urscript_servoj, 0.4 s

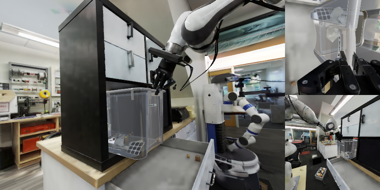R joints -27 -9 29 -122 6 146 87, 639 27 321, 52 1 -85, 85 1 52, 17. Camera 376 518 284, 57 -82 4, -82 -57 -6
servoj([-0.4745, -0.1602, 0.5013, -2.1353, 0.1117, 2.5480, 1.5201])
rq_move(207)

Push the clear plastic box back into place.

servoj([-0.4849, 0.0210, 0.5283, -1.9323, -0.0434, 2.5013, 1.6171])
rq_move(255)
